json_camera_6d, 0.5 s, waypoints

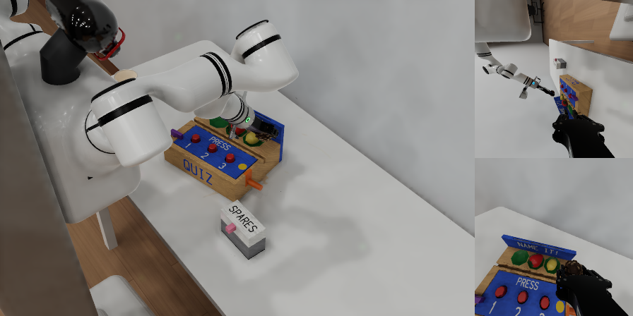R 68 -67 1340, 39 20 90, 87 25 -43, 46. L -279 -146 1399, 94 35 -3, -17 53 83, 17. Camera 1032, 0 -72 -70
{"right": {"position": [0.068, -0.067, 1.340], "rotation": [0.309, -0.948, 0.075, 0.868, 0.249, -0.429], "gripper": 0.046}, "left": {"position": [-0.279, -0.146, 1.399], "rotation": [-0.305, 0.773, -0.557, -0.175, 0.530, 0.830], "gripper": 0.017}}

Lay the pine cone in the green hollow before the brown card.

{"right": {"position": [-0.052, -0.140, 1.414], "rotation": [0.154, -0.962, 0.227, 0.982, 0.124, -0.142], "gripper": 0.000}, "left": {"position": [-0.278, -0.146, 1.399], "rotation": [-0.305, 0.772, -0.558, -0.175, 0.530, 0.829], "gripper": 0.018}}
